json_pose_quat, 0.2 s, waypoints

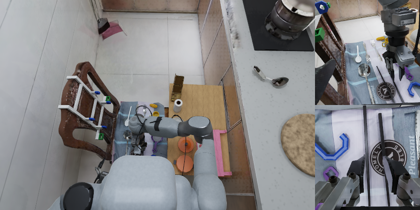R 272 85 96, -30 1 -95, 7 100 -2, 27. L 180 195 330, 91 -19 -38, -20 -98 1, 100. Camera 28 -34 1420, 41 2 -91, 5 -100 1
{"right": {"position": [0.272, 0.085, 0.096], "rotation": [0.152, -0.037, -0.988, 0.002], "gripper": 0.027}, "left": {"position": [0.180, 0.195, 0.330], "rotation": [0.060, 0.826, -0.084, 0.555], "gripper": 0.100}}

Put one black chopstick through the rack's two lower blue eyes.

{"right": {"position": [0.269, 0.081, 0.086], "rotation": [0.133, -0.021, -0.991, 0.026]}, "left": {"position": [0.181, 0.195, 0.331], "rotation": [0.060, 0.825, -0.084, 0.556]}}
